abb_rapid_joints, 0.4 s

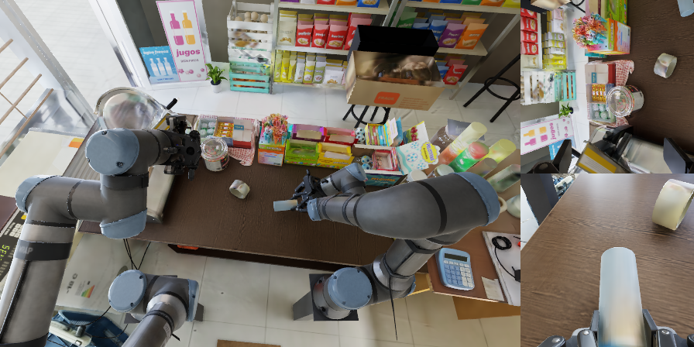R joints -78 -101 -142 -22 135 -83, 356 -207 65, -9 70 -71, 99 11 -1, 42. L joints -98 -52 -109 -68 86 90, 334 140 509, 64 -15 -75, -75 10 -66, 88. Camera -120 -49 1085, 53 -2 -85, -1 -100 1
T_ROB_R: MoveAbsJ [-78.1,-101.5,-141.8,-22.4,134.6,-82.9], vmax, fine, tool0;
T_ROB_R: g_MoveTo 42.3;
T_ROB_L: MoveAbsJ [-97.5,-51.7,-109.0,-68.2,86.2,89.6], vmax, fine, tool0;
T_ROB_L: g_MoveTo 87.6;

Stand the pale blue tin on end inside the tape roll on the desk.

T_ROB_R: MoveAbsJ [-89.4,-98.7,-139.6,-21.7,133.2,-65.2], vmax, fine, tool0;
T_ROB_R: g_MoveTo 2.1;
